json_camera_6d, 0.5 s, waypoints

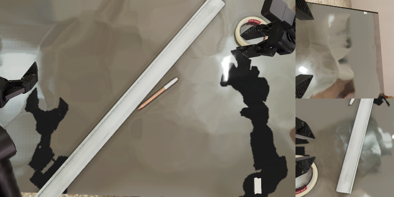R 273 -157 1044, -52 1 86, 37 -90 24, 36. L -329 -104 934, 22 -63 75, 96 26 -6, 103. Camera 1039, 0 -24 -97
{"right": {"position": [0.273, -0.157, 1.044], "rotation": [-0.773, -0.439, -0.457, 0.370, -0.898, 0.238], "gripper": 0.036}, "left": {"position": [-0.329, -0.104, 0.934], "rotation": [0.157, -0.734, -0.660, 0.963, 0.263, -0.063], "gripper": 0.103}}

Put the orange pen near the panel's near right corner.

{"right": {"position": [0.162, -0.099, 1.027], "rotation": [-0.883, 0.036, -0.468, -0.165, -0.957, 0.238], "gripper": 0.029}, "left": {"position": [-0.329, -0.104, 0.934], "rotation": [0.157, -0.734, -0.660, 0.963, 0.263, -0.063], "gripper": 0.103}}
